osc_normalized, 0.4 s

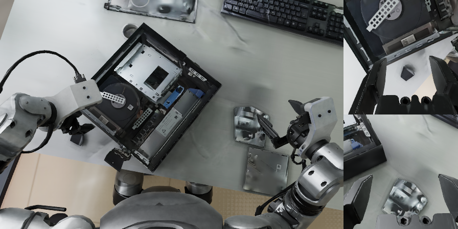R 246 -277 193, 75 31 -58, 38 -93 0, 84. L 241 173 148, 12 -35 -93, -88 -46 6, 55. Camera 144 4 709, 18 -6 -98, -1 -100 6

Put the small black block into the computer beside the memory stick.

[0.000, 0.000, 0.000, 0.000, 0.000, 0.000, -1.00, -0.208, 0.367, -0.326, -0.066, -0.073, -0.291, -0.37]
